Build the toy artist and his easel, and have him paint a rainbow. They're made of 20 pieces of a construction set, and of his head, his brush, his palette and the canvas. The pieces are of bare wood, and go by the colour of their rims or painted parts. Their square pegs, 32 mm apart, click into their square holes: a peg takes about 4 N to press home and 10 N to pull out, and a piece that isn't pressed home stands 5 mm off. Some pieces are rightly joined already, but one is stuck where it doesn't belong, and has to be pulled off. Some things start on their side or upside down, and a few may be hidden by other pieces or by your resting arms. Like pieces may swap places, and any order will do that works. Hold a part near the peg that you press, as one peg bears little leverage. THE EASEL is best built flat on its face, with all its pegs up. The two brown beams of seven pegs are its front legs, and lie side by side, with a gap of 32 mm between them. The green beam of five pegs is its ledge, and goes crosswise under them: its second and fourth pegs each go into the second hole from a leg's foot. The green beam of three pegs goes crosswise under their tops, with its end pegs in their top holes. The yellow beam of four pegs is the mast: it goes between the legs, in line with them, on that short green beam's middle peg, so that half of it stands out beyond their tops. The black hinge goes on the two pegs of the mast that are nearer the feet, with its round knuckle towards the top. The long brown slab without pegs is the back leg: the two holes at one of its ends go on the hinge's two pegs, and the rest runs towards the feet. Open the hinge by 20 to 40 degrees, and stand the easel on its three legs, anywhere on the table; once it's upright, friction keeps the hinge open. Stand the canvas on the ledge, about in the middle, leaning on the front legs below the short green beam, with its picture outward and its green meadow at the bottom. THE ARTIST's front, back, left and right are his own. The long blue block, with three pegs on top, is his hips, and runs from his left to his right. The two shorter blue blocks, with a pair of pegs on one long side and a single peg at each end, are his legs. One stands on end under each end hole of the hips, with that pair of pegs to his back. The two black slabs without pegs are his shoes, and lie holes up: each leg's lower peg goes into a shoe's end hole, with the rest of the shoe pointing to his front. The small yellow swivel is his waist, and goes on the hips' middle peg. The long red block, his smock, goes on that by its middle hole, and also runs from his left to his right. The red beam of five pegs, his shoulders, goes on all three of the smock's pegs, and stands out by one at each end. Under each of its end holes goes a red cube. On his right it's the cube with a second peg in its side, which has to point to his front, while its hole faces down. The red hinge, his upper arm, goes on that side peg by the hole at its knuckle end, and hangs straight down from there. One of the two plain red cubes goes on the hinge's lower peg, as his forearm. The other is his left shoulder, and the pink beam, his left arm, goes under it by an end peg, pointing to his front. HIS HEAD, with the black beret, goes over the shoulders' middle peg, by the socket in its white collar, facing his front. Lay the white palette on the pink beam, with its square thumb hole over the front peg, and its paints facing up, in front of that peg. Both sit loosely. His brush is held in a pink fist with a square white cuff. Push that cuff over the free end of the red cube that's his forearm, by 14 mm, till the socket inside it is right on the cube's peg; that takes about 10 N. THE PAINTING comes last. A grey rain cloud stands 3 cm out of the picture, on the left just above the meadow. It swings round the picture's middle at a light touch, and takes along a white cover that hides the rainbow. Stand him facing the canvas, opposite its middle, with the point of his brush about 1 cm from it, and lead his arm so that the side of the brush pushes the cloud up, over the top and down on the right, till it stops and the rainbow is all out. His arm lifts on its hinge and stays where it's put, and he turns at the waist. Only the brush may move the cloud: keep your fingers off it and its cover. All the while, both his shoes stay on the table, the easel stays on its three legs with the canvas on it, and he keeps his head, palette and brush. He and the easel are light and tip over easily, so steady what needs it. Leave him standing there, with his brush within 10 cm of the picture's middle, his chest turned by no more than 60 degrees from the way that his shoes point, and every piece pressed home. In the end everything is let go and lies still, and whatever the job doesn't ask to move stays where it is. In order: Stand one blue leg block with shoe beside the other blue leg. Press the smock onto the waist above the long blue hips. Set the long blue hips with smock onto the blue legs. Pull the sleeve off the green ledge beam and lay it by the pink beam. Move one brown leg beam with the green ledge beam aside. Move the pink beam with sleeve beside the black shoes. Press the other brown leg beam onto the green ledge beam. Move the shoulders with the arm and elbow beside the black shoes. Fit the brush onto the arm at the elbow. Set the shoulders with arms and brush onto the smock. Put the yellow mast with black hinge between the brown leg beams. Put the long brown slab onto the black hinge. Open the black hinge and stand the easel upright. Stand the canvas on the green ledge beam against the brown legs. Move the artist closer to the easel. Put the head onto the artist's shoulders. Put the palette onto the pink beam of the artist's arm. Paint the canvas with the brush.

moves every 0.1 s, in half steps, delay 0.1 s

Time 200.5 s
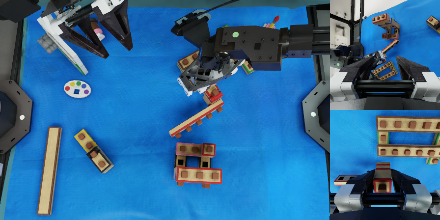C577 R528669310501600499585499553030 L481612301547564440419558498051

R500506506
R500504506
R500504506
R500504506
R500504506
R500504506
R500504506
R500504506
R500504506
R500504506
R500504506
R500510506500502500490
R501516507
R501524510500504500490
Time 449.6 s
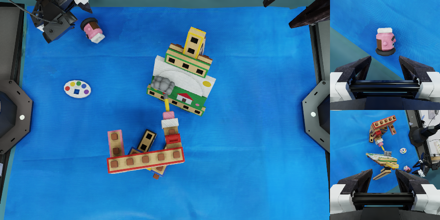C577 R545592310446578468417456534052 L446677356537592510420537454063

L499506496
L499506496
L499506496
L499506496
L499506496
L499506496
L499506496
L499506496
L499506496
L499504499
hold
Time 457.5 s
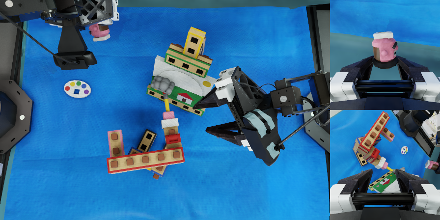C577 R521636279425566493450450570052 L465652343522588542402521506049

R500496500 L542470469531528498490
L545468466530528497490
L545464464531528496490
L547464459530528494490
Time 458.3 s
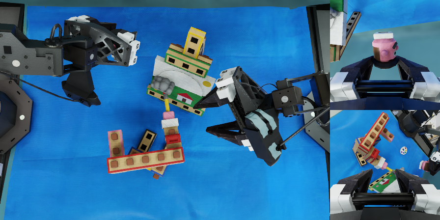C577 R521636279424565494450449570052 L481644327542569559413514547049

L542458439525532488490
L526468463516520491490
L523470460516518491490
L526464454519522488490
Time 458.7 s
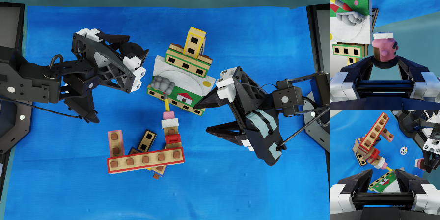C577 R521636279424565493450449570052 L487640317555560558423511562049

L523468457515520489490
L520468451515522489490
L522464447516524488490
L519468453513520488490
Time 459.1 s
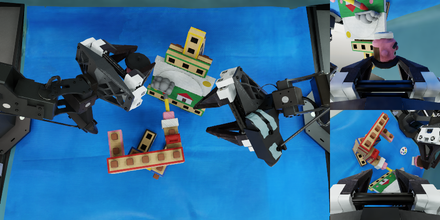C577 R521636279424565493450449570052 L492636309565552555432508573049

L518466448513522488490
L517464441515524486490
L515466448513520488490
L512466442512522486490
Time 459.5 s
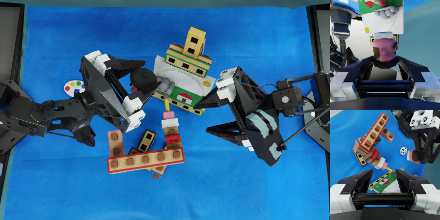C577 R521636279424565493450449570052 L495633298576544549444506582049

L511464438512524486490
L508468444510522488490
L505466438510522488490
L504466436512524486490
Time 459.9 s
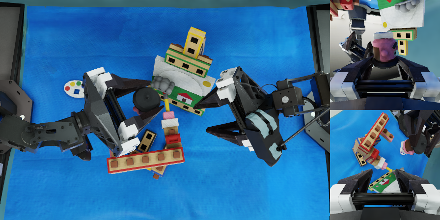C577 R521636279424565493450449570052 L497629286584536540456503590049

L504468442512522486490
L501468436510522488490
L498470436510522488490
L497470443508520488490
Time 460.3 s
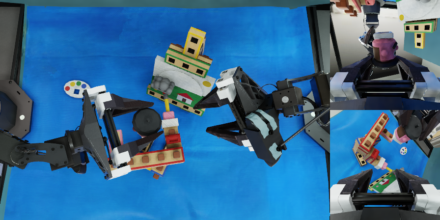C577 R521636279424565493450449570052 L498625274591529529469499595049

L495480450506518489490
L494488462505514490490
L497492476503510492490
L496500484503506494490
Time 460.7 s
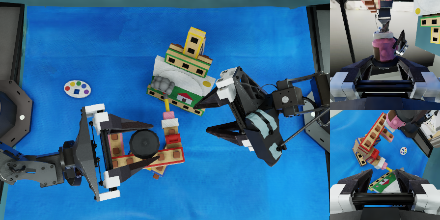C577 R521636279424565493450449570052 L497624265595524520480498598049

L498508491
L497512494
L499514496501502499490
L500508500
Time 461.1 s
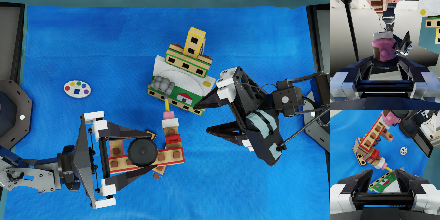C577 R521636279424565493450449570052 L496626262596523517483498598049

L501506501
L501508501
L500510497
L499508499503500497490
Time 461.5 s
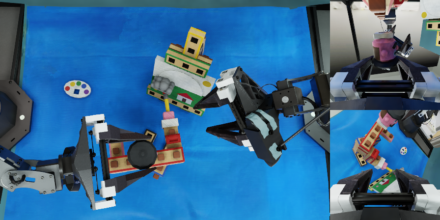C577 R521636279424565493450449570052 L496628261596523516484498599049

hold
L500498506
L501496507
L502494509
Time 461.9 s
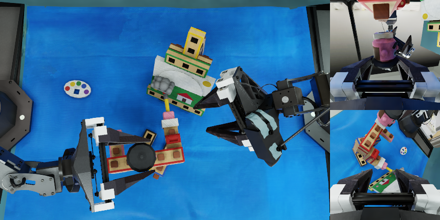C577 R521636279424565493450449570052 L496629260596522516485497599049

L503494506
L503496506
L503496506
L501494507
L503494506
L502496509
L502496509
L503496506
L501496504
L503496506
L507500507499498501490
L512504508497498503490
L512502508
L512498510499496501490
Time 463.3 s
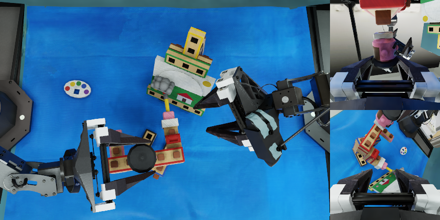C577 R521636279424565493450449570052 L496631260596524515485497599049

L511496512499496501490
L509496510
L504498510
L504496510
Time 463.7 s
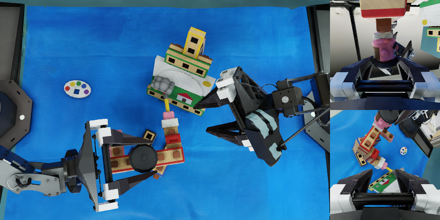C577 R521636279424565493450449570052 L496632260595526516485497599049

L502496509
L504494507
L502496509
L502496509
L504496507
L502496509
L502496509
L502494509
L502494509
L502494509
L502494509
L504494507
L502494509
L505492512501496499490
L509490519503494497490
L508492517
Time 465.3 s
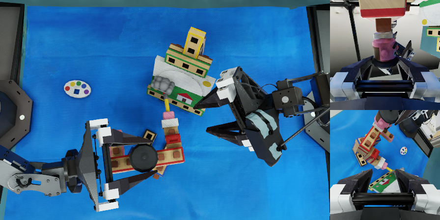C577 R521636279424565493450449570052 L496632260595525516484497599049

L508492512
L507492507
L504498504500500500490
L500502500
L499502501501500501490
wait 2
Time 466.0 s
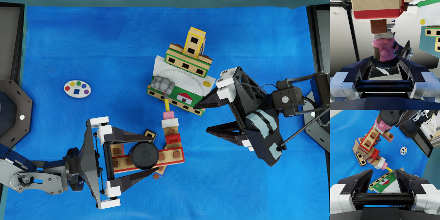C577 R521636279424565493450449570052 L497633261595525517483496598049

hold
hold
hold
hold
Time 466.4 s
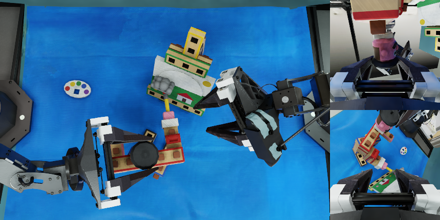C577 R521636279424565493450449570052 L497633261595525518483496598049

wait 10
L499500496
L498500491500502500490
L496500490
L499500493
L500504492
L499506493
L500508492501502501490
L502512490
L502516490501502504490
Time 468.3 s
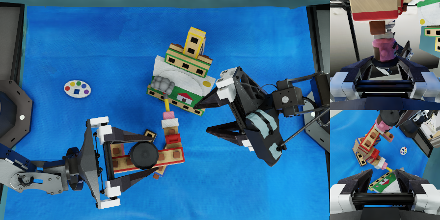C577 R521636279424565493450449570052 L497633261595525518483495598049

L502518490
L502518490
L503518492501502504490
L502518493
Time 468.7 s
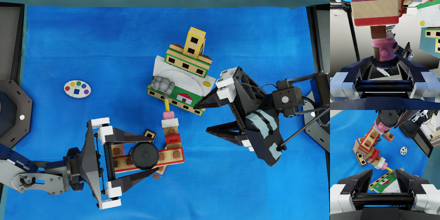C577 R521636279424565493450449570052 L497634261595526518483495598049

L500516494
L500512494
L500512494
L500514494
L500512494
L500512494
L500512494
L500512497
L500512494
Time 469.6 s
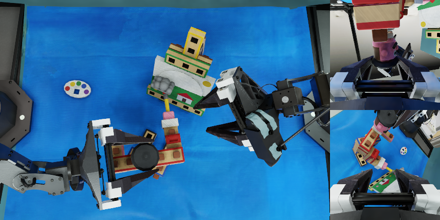C577 R521636279424565493450449570052 L497635261595527517484495599049

L500510497
L500510497
L501506499
L500508500
L500506497
L500508497
L500506497
L500508500
L500508497
L499508499
L500508497
L500506500
L500506497
L499506501499498499490
L498504504497498497490
L498508504
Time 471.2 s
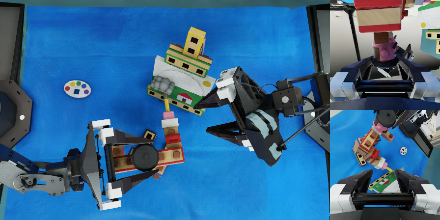C577 R521636279424565493450449570052 L497635260595526517484495599049

L500510503
L499512501
L500514500
L501510501
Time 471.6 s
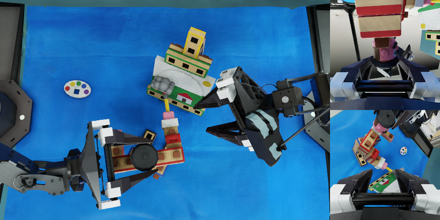C577 R521636279424565493450449570052 L497636261595526517484496599049

L501508501
L503494500499500499490
L504480499496500496490
L503486500
L501494501499498499490
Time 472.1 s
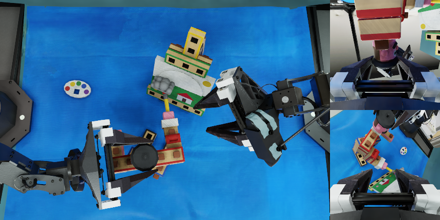C577 R521636279424565493450449570052 L497636260595526516484496599049

L501498501
hold
L501498499500500500515
L501498499500500500515
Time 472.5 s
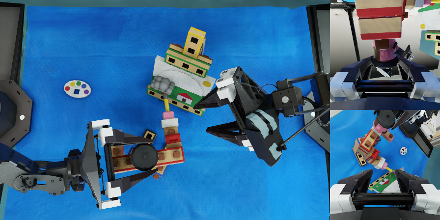C577 R521636279424565493450449570052 L497636261595525517484497599050

L501498499500500500513
hold
hold
hold
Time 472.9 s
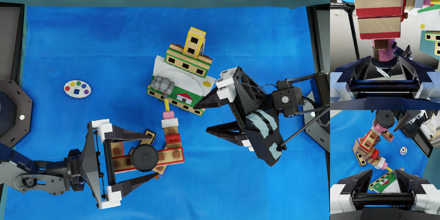C577 R521636279424565493450449570052 L497636261595526517483497599063

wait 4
L503498497
hold
hold
hold
L490492498
L479482498
L470472497
L466472493
L456470491
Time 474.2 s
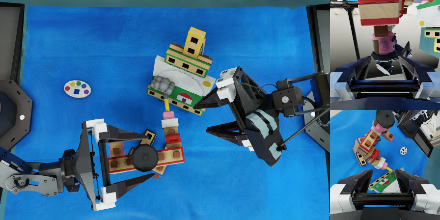C577 R521636279424565493450449570052 L494633260595525517483496599063

L448472494
L452476495
L462484497
L479500501
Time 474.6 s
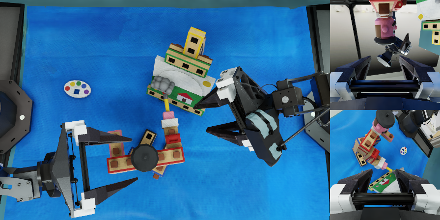C577 R521636279424565493450449570052 L487627258595525517483497599063

L490506501
L494510500
L494510500
L496510501
L496510501
L496510501
L496508501
L494510500
L496510501
L496510501
L496510501
L494510500
L496508501
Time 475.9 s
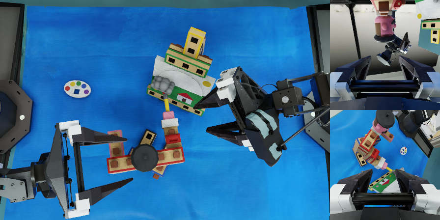C577 R521636279424565493450449570052 L486627258595525517483497599063

L497506500
L497504500
L497506500
L497506500
L497506500
L497504500
L497506500
hold
